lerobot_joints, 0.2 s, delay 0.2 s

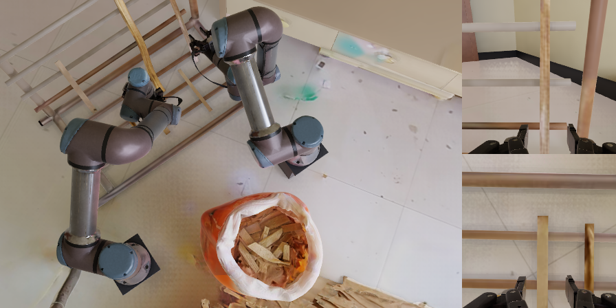R joints 222 -40 94 -143 -90 -50, -534 14 162, 0 0 -100, 3 -100 0, 50. L joints 257 -34 127 -254 -76 176, -632 328 318, -94 -4 -34, -4 100 0, 49. Camera 278 -132 2172, -21 15 -97, 57 82 0
{"right_j1.pos": 221.5, "right_j2.pos": -40.4, "right_j3.pos": 93.9, "right_j4.pos": -143.0, "right_j5.pos": -90.1, "right_j6.pos": -49.7, "right_grip.pos": 57, "left_j1.pos": 257.3, "left_j2.pos": -33.5, "left_j3.pos": 127.4, "left_j4.pos": -254.1, "left_j5.pos": -76.1, "left_j6.pos": 175.7, "left_grip.pos": 56}

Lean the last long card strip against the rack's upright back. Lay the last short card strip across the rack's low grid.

{"done": true}
